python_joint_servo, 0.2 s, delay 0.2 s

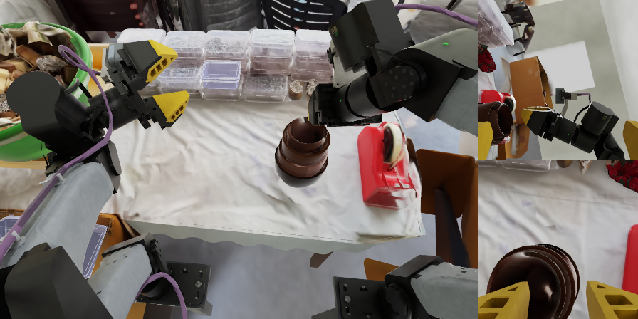R joints 31 71 65 -48 12 20, 293 -92 214, 60 11 -80, 14 -99 -4, 36. L joints 26 54 24 51 76 -100, 261 179 307, 62 -78 8, -20 -5 98, 88. Camera -75 31 570, 57 9 -82, 10 -99 -4
right.servo_j([0.548, 1.244, 1.134, -0.840, 0.212, 0.355])
right.gripper.move(0.036)
left.servo_j([0.454, 0.946, 0.422, 0.887, 1.335, -1.739])
left.gripper.move(0.088)

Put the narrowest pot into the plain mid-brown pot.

right.servo_j([0.567, 1.164, 1.298, -1.114, 0.222, 0.375])
right.gripper.move(0.093)
left.gripper.move(0.089)
